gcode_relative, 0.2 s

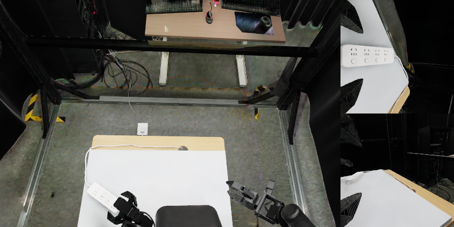R 346 -223 219, 52 79 -31, -20 -23 -95, 95. L 282 306 119, 43 66 -62, 84 -55 0, 94. Camera 22 42 1494, 49 -1 -87, 1 -100 1

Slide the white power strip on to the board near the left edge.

M2
